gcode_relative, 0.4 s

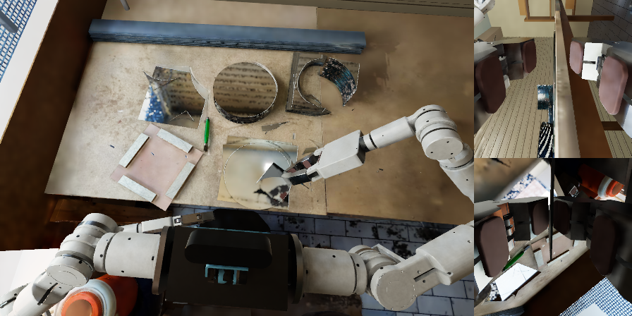R 291 -175 228, -21 64 -74, -73 40 55, 17. L 146 98 5, 25 -97 1, 3 0 -100, 51. Camera 68 -9 1088, 31 2 -95, 8 -100 1

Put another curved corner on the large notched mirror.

T1 G91 G1 X101.4 Y57.5 Z-4.3 A-0.3 B1.9 C-12.0 S16.6
T2 G91 G1 X0.0 Y0.0 Z0.0 A0.0 B0.0 C0.0 S50.8
